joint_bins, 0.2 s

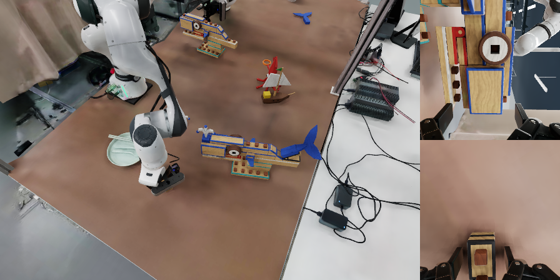R joints -25 35 -14 -112 14 146 -19, 480 -906 15, 0 0 -100, -48 -88 0, 59. L joints 1 28 -44 -169 -118 103 106, 48 105 145, -24 -97 -1, 1 -1 100, 84. Camera 838 -1160 901, -28 50 -82, 88 48 -1

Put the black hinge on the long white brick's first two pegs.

128 128 128 128 128 128 128 172 128 128 128 128 128 128 128 242
